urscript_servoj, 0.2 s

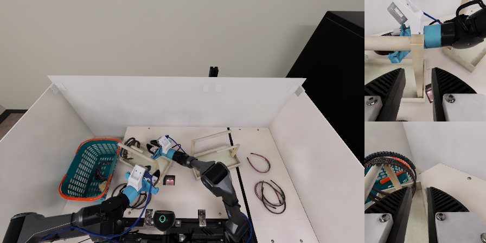R joints 39 123 -72 -32 -36 33, 415 154 122, 51 83 -24, 81 -55 -18, 20. L joints -75 51 -31 60 45 -80, 216 100 208, 76 -40 -51, -45 -89 2, 34. Camera -61 -38 923, 64 0 -77, 1 -100 1
servoj([0.6787, 2.1507, -1.2569, -0.5582, -0.6323, 0.5792]) # right
rq_move(201) # right
servoj([-1.3062, 0.8920, -0.5477, 1.0507, 0.7934, -1.4028]) # left
rq_move(161) # left

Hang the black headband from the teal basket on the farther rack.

servoj([0.6835, 1.9946, -1.1758, -0.4691, -0.4624, 0.5470]) # right
rq_move(200) # right
servoj([-1.3456, 0.8566, -0.5645, 1.0158, 0.8898, -1.3734]) # left
